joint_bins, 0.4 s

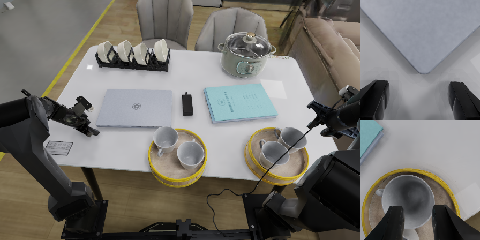R joints -46 71 -63 15 65 -3, 228 -432 199, 38 -5 -93, -59 -78 -20, 24. L joints 27 109 -57 -36 44 96, 324 377 17, 31 -26 -91, -68 -74 -1, 54. Camera -134 1 695, 60 0 -80, 3 -100 2

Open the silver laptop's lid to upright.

128 128 128 128 128 128 69 128 128 128 128 128 128 157
